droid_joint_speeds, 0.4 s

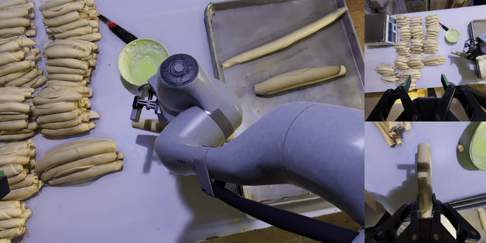R joints 20 18 12 -126 -6 142 -35, 472 -19 87, -2 0 -100, 94 -33 -2, 40. L joints 4 -62 5 -159 0 126 10, 354 351 404, 50 -1 -87, -3 -100 -1, 88. Camera 199 29 1014, 30 -5 -95, -18 -98 0

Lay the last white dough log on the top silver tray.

[-0.27, -0.45, -0.08, -0.59, 0.13, 0.15, -0.83, 0.55, 0.00, 0.00, 0.00, 0.00, 0.00, 0.00, 0.00, 0.00]
